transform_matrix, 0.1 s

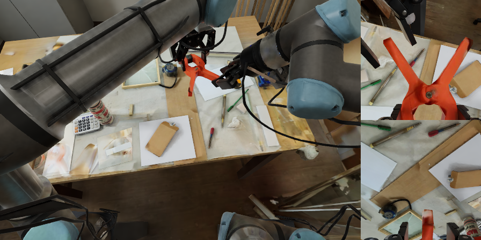R 452 -110 310, 29 49 -82, -86 52 0, 50. L 507 -31 302, -24 -11 -97, -42 91 0, 68. Camera 65 -13 766, 46 3 -89, 4 -100 -2
right matrix: -0.426 -0.856 0.294 0.452 -0.701 0.518 0.490 -0.110 -0.571 0.003 -0.821 0.310; gripper: 0.050
left matrix: -0.875 -0.421 -0.239 0.507 -0.408 0.907 -0.106 -0.031 0.261 0.004 -0.965 0.302; gripper: 0.068

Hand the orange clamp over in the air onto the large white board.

right matrix: -0.426 -0.856 0.293 0.452 -0.701 0.517 0.490 -0.110 -0.571 0.003 -0.821 0.310
left matrix: -0.876 -0.421 -0.236 0.505 -0.407 0.907 -0.110 -0.034 0.260 -0.001 -0.966 0.308; gripper: 0.028
